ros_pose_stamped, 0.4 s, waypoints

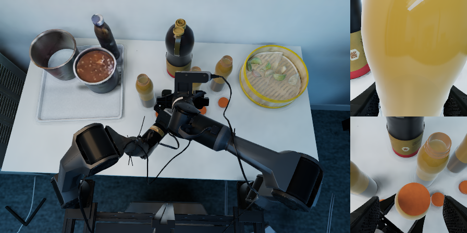R 284 -50 237, 63 -2 -78, -2 -100 1, 68. L 303 -56 91, 77 -60 -21, -61 -79 0, 58. Camera -8 -26 895, 32 -1 -95, 1 -100 1
right_pose: {position: {x: 0.2844, y: -0.0504, z: 0.2375}, orientation: {x: 0.942, y: -0.008, z: 0.335, w: 0.006}}
right_gripper: {position: 0.0677}
left_pose: {position: {x: 0.3028, y: -0.0556, z: 0.0908}, orientation: {x: 0.737, y: -0.250, z: 0.594, w: 0.204}}
left_gripper: {position: 0.0583}

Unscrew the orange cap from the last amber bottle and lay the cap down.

right_pose: {position: {x: 0.2915, y: -0.0526, z: 0.2162}, orientation: {x: 0.940, y: -0.056, z: 0.335, w: 0.026}}
right_gripper: {position: 0.0675}
left_gripper: {position: 0.0204}
